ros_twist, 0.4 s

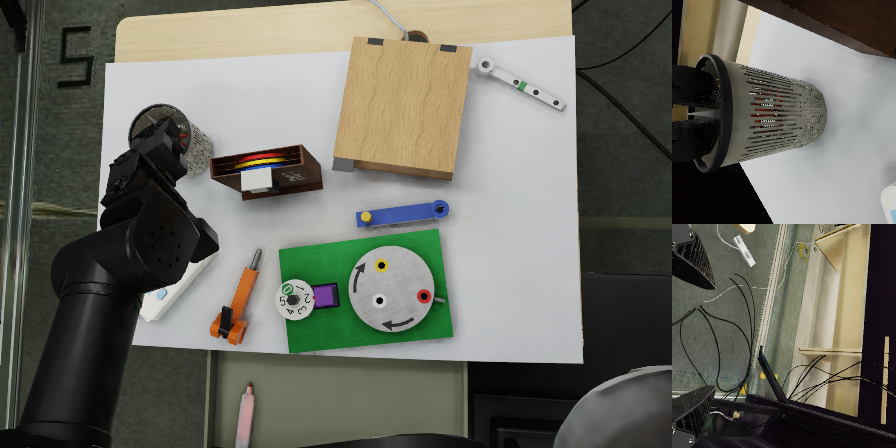R 486 -335 195, 79 22 -57, 27 -96 0, 92. L 374 631 101, 60 35 -72, -49 87 0, 8. Camera 147 216 865, 10 17 -98, 3 -99 -17

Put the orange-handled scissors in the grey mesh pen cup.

right_twist: {linear: {x: 0.000, y: 0.000, z: 0.000}, angular: {x: 0.00, y: 0.00, z: 0.00}}
right_gripper: {position: 0.092}
left_twist: {linear: {x: 0.001, y: -0.001, z: 0.001}, angular: {x: -0.02, y: 0.01, z: 0.00}}
left_gripper: {position: 0.023}
